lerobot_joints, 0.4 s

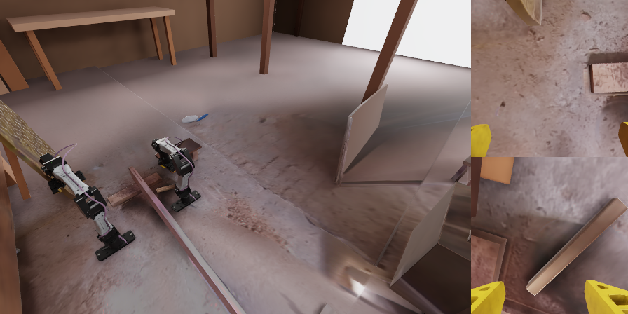R joints -1 68 59 -72 6 71, 209 -249 154, 15 -11 -98, -94 -31 -11, 59. L joints 12 77 97 -83 7 11, 277 269 307, 47 -3 -88, -1 -100 3, 94. Camera -929 185 1176, 57 -53 -63, -68 -73 0
{"right_j1.pos": -0.8, "right_j2.pos": 68.5, "right_j3.pos": 59.3, "right_j4.pos": -72.3, "right_j5.pos": 6.0, "right_j6.pos": 70.8, "right_grip.pos": 63, "left_j1.pos": 11.9, "left_j2.pos": 76.9, "left_j3.pos": 96.8, "left_j4.pos": -82.7, "left_j5.pos": 7.0, "left_j6.pos": 10.5, "left_grip.pos": 100}

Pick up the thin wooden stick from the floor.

{"right_j1.pos": -1.8, "right_j2.pos": 69.7, "right_j3.pos": 46.9, "right_j4.pos": -66.0, "right_j5.pos": 1.4, "right_j6.pos": 103.3, "right_grip.pos": 62, "left_j1.pos": 11.9, "left_j2.pos": 76.9, "left_j3.pos": 96.8, "left_j4.pos": -82.7, "left_j5.pos": 7.0, "left_j6.pos": 10.5, "left_grip.pos": 100}
